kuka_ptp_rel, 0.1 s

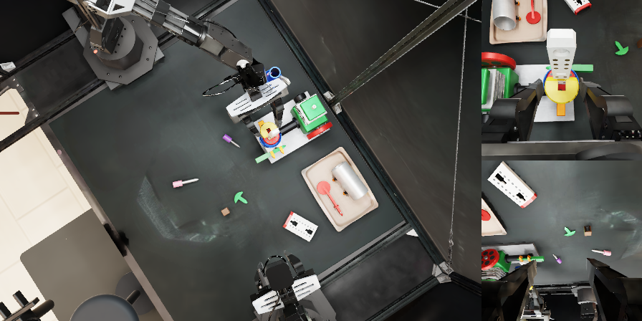R joints -4 -52 52 -7 55 8, 43 -246 195, 11 56 -82, -99 17 -2, 58. L joints 36 8 18 -38 41 -112, 212 27 142, -6 -63 -77, -100 8 1, 44. Camera 92 -31 1059, 2 3 -100, 84 -55 0

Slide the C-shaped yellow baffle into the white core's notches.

R: GRIP(57.3)
L: PTP_REL {A1 -0.05, A2 0.05, A3 -0.11, A4 0.07, A5 0.01, A6 -0.11}
L: GRIP(0.0)
